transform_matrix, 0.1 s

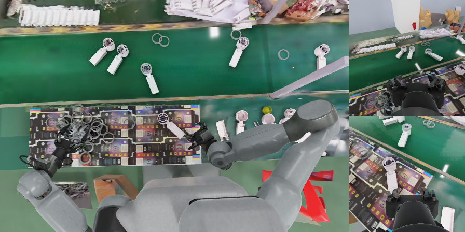R 284 -51 67, 41 29 -86, 55 -83 -1, 69. L 294 457 213, 75 -29 -59, -37 -93 -1, 89. Camera 199 36 1237, 13 0 -99, -5 -100 0
right matrix: 0.725 0.551 0.414 0.284 0.470 -0.835 0.287 -0.051 0.504 -0.014 -0.864 0.067; gripper: 0.069
left matrix: 0.544 -0.369 0.754 0.294 -0.222 -0.929 -0.295 0.457 0.809 -0.007 -0.587 0.213; gripper: 0.089

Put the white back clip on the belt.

right matrix: 0.771 0.483 0.414 0.279 0.418 -0.875 0.243 -0.089 0.480 -0.014 -0.877 0.064; gripper: 0.070
